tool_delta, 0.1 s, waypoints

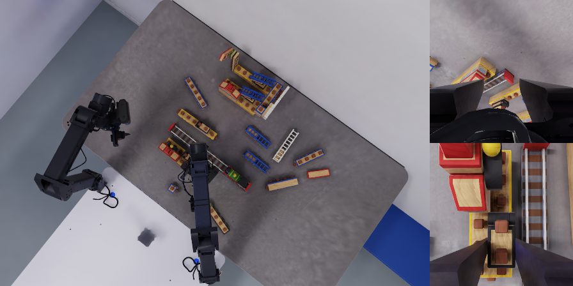R -114 1464 125, -27 94 23, 62 -1 78, 31. L -356 1343 236, 41 91 -3, -14 10 99, 46. Camera 1526, -1 99 13, 100 1 0

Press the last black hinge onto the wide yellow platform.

R484494515504493501469 L500500500501500501501
